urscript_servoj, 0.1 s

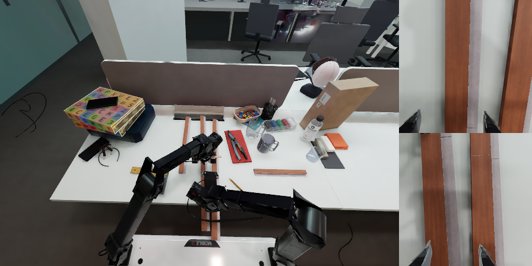R joints 63 98 60 -37 30 62, 232 -37 58, 53 -3 -85, -6 -100 0, 38. L joints -42 133 118 -60 -14 -41, 403 -10 57, 30 2 -95, 3 -100 -1, 47. Camera -59 14 813, 66 0 -76, 2 -100 2
servoj([1.0955, 1.7148, 1.0514, -0.6417, 0.5321, 1.0875]) # right
rq_move(144) # right
servoj([-0.7417, 2.3295, 2.0524, -1.0468, -0.2422, -0.7235]) # left
rq_move(118) # left

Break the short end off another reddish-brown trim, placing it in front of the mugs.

servoj([1.1169, 1.7304, 1.0740, -0.6245, 0.5497, 1.0618]) # right
rq_move(142) # right
rq_move(115) # left
